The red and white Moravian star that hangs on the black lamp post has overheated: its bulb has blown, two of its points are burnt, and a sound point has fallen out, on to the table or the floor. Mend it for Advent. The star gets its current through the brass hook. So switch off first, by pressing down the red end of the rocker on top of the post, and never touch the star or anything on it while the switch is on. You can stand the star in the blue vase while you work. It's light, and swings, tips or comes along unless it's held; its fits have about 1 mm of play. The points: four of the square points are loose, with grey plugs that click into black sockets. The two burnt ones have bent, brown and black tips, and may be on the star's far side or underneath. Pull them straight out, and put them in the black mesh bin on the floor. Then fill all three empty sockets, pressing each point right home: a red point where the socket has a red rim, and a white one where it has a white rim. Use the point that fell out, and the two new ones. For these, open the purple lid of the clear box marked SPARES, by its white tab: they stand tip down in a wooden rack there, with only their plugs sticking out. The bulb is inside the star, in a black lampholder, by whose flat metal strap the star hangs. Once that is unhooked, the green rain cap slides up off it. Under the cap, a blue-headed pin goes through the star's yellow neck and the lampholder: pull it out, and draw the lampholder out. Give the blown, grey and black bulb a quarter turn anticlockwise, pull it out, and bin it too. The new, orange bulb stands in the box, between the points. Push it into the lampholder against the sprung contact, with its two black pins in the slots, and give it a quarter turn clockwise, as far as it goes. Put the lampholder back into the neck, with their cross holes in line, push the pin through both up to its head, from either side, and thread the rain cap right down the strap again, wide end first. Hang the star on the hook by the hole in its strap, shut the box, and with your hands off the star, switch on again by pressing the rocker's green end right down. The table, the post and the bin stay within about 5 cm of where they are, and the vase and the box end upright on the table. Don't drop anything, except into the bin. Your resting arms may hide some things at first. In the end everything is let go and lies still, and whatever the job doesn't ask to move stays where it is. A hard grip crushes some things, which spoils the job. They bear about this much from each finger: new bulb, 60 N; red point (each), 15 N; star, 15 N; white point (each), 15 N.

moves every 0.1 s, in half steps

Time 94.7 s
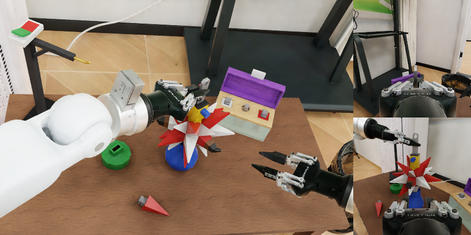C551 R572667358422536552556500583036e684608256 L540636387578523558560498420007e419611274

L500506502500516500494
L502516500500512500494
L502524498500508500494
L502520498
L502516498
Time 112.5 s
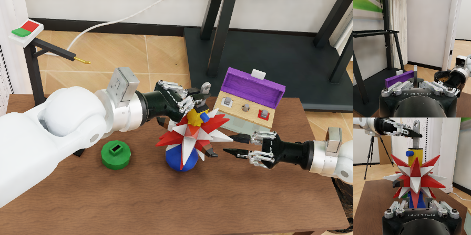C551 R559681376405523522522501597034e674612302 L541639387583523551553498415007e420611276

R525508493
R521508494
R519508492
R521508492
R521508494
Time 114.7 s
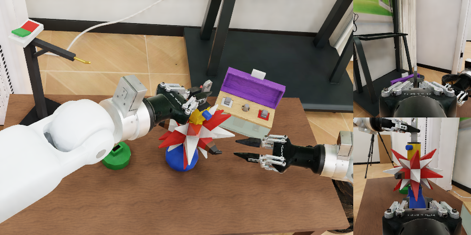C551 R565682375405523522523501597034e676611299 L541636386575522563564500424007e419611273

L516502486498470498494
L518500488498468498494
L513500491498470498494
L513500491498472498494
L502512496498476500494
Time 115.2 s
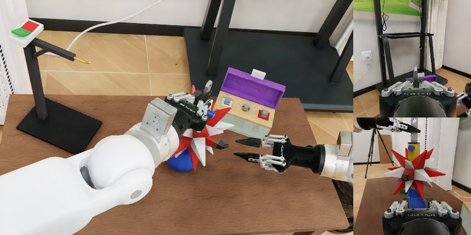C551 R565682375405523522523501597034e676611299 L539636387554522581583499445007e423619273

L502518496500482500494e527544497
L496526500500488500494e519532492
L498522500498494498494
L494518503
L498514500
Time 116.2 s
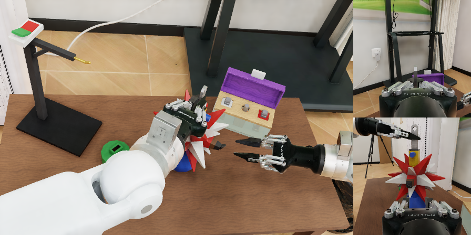C551 R565682375405523522523501597034e677611299 L537641387546521586589499453007e427624272

L504516496
L505514495
L505514495
L505514495
L505514495
L505514495
L503514494
L503514494
L503514494
R521458496498506496500 L503514494
R541416491497512492500 L503514494
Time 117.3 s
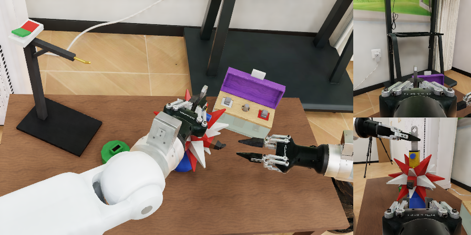C551 R568678374407526524526502597034e679606296 L538641388546521586588499453007e427625272

R544384487499516490500 L503514494
R532378484499516490500 L503514494
R487388470499516488500 L503514494
R450400464500520486500 L503514494
R431434468499510494500 L503514494
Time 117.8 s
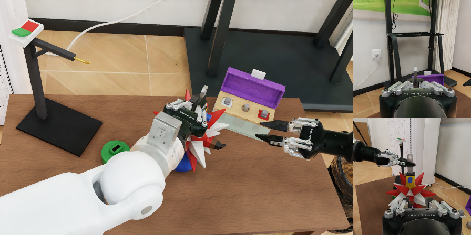C551 R571655370416537538542501591034e688586283 L538641388546521586588499453007e427625272

R445470486 L503514494
R463494504500502500500 L503514494
R469496506 L503514494
R473494503 L503514494
R479496506502502500500 L503514494
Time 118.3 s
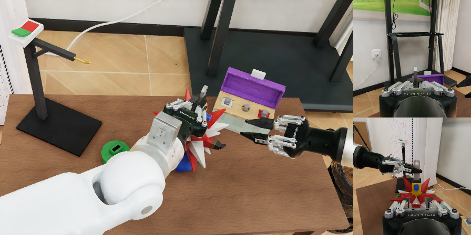C551 R561653368417538540543501590034e687589286 L538641388546521586588499453007e427625272

R481496506 L503514494
R481494504 L503514494
R483496504500500500500 L503514494
R483496504 L503514494
R488494503 L503514494
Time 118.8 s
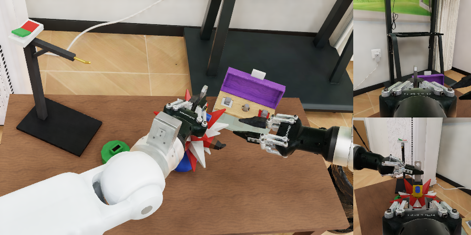C551 R558653369417539540544501590034e686591288 L538641388546521586588499453007e427625272

R494494503 L503514494
R500496504 L503514494
R500496504 L503514494
R500498504 L503514494
L503514494
L503514494
L503514494
L503514494
R479508512 L503514494
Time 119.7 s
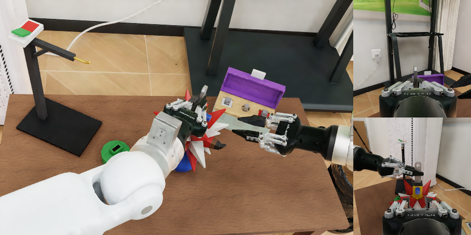C551 R557652369417539540544501590034e686592289 L538641388546521586588499453007e427625272

R459516521500502502500 L503514494
R466512514 L503514494
R473514511 L503514494
R474516515 L503514494
R470514513500500502500 L503514494
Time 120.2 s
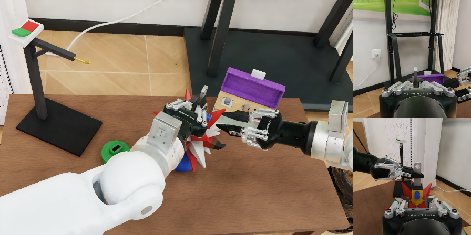C551 R549655374417538541545501589034e682600295 L538641388546521586588499453007e427625272

R481510508 L503514494
R485510504 L503514494
R485510504 L503514494
R485510504 L503514494
R487508505 L503514494
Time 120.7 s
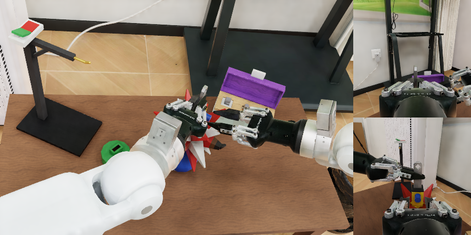C551 R544657376417537541545501589034e679604299 L538641388546521586588499453007e427625272

R489508505 L503514494
R489508505 L503514494
R487508505 L503514494
R492508501 L503514494
R496506500 L503514494
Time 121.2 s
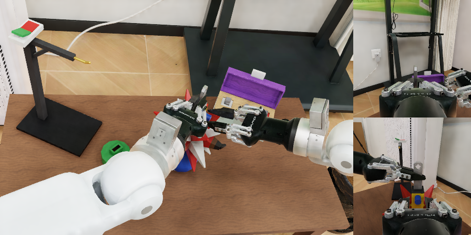C551 R542658377417537541545501589034e678606301 L538641388546521586588499453007e427625272

R500504498 L503514494
R500502498500500500466 L503514494
R500502498500500500466 L503514494
R500502498500500500477 L503514494
R498504496500500500487 L503514494
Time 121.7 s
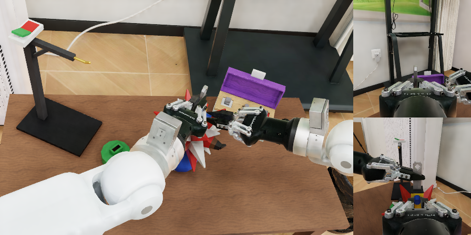C551 R542658377417537542545501589014e678606301 L538641388546521586588499453007e427625272

R498504496500500500487 L503514494
R498502496498500500487 L503514494
R500502496 L503514494
R500502496 L503514494
R498502496 L503514494
L503514494
L503514494
L503514494
L503514494
L503514494
R507502495 L503514494
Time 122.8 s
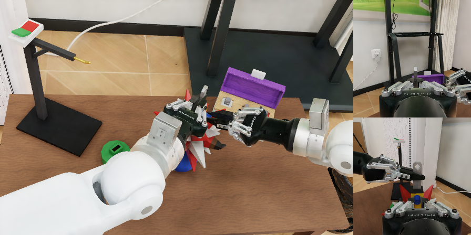C551 R542658377417537542545501589014e678606300 L538641388546521586588499453007e427625272

R513502491 L503514494
R524502485 L500514496
R530504483 L496514500
R526504485 L496512500
R521504488 L496512500
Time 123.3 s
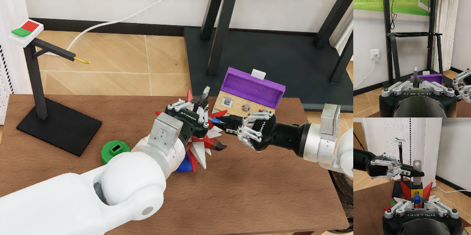C551 R547658375417537542545501589014e681602297 L539641387547521586588498453007e427625272

R517504490 L496514500
R517504490 L496514500
R515502492 L496514500
R515500494 L496514500
R514496498 L496512498
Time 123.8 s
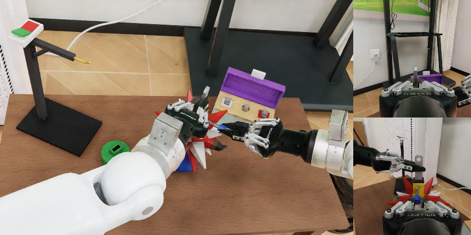C551 R551659371417538541545501590014e682600294 L539641387547520586588498453007e427625272

R512494503 L496514498
R505494505 L496514500
R502494504 L496514498
R501494506 L496512498
R501494506 L496512498
R501494508 L496514498
R501496506 L496514498
R501496506 L496514498
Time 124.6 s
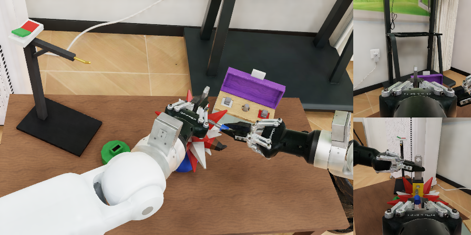C551 R552659371417537541545501589014e683598293 L539641387547520586588498453007e427625272

R502498504 L496512498
L496514498
L496514498
L496514498
R521494478 L496514498
R539490456 L496514498
R542494447 L496512498
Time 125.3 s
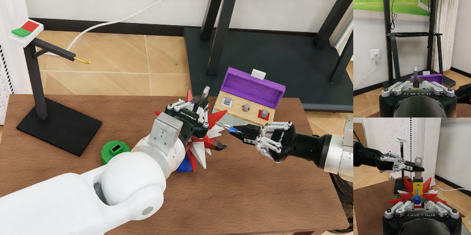C551 R557657368417536542545500589014e685593289 L539641387547520586588498453007e427625272

R520498436496502496490 L496514498
R503498426496504496490 L496514498
R491496418496500498490 L496514498
R488522432496502496490 L496502498
R484548444497504494490 L496492498
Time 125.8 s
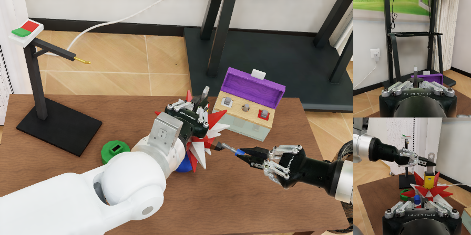C551 R558659354420540545549499587014e688587283 L538641387546521586588498453007e427625272

R481558441493502495490 L498484498
R480564451493502495490 L498474500
R480568461495504495490 L500466502
R480570463494504497490 L500462504
R483574474495504495490 L500460502
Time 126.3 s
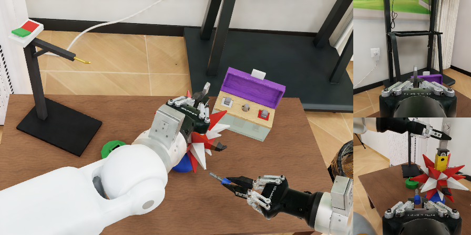C551 R554674345424545547552499585014e686596285 L538637387546523586588498453007e426624273

R482576486495504495490 L500460502
R483576492496504496490e481564504 L500462502
R485574504e480564502 L500460504
R488574517496502498490 L498456502
R491568525 L498454504e504502504
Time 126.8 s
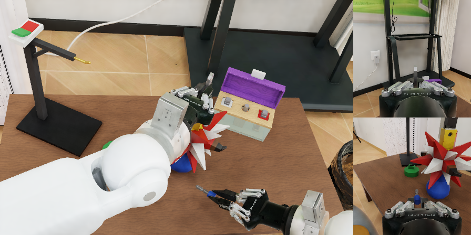C551 R551691347427548548555500584014e681610288 L538630387546523586588498453007e426622274

R491568521 L498444502e503502506
R494572519 L500434502
R495552507 L502446502
R498546500 L495444505501500494494
R496548496 L489442505493500489494
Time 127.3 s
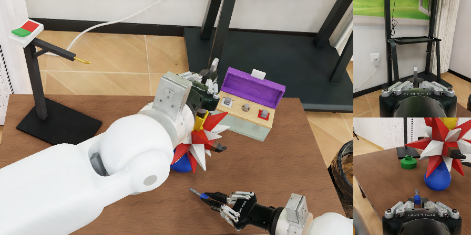C551 R550703351427548549555499584014e676618290 L538621387547524585588496453007e426622276

R501546494 L475442511490502483494
R501534492 L466460514485504476494e470458484
R499518494e495514491 L457474521479502473494e468456478
R497510494e497510492 L457474523479502473494
R498504496 L459472521481504474494
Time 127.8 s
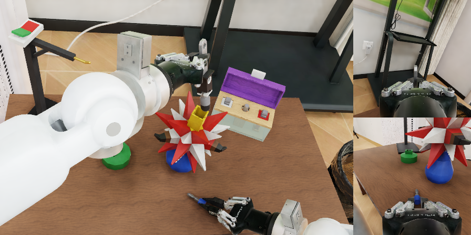C551 R550709350427548548555500584014e674621289 L532614389556528578582468452007e421614273

R498504496 L457476521481504476494
R498502496 L457476521479502475494
R498502496 L457476521479502473494
R498502496 L457476519479502473494e485470490
R500502496 L456480519477502473494e485468494
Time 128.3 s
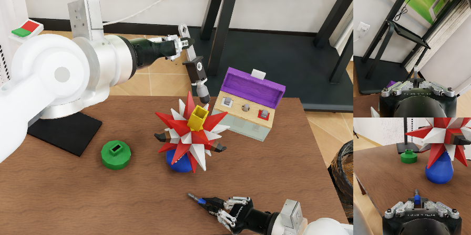C551 R550709350427548548555500584014e674621289 L522610393568527568566437459007e417608269

R500502496 L462482518480504478494
R500502496 L468488516484502482494
R500502496 L472486515486502484494
L483488510493500491494
L485488510497500494494e492474501
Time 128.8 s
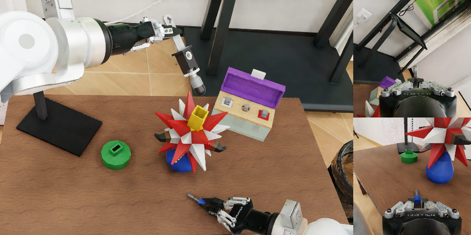C551 R549709350427548548555500584014e674622289 L517609395574526562555423467007e416605269

L487488507493502489494e490470501
L481492510491500491494
L483494508491502491494
L485492506491502489494
L489494507495500493494
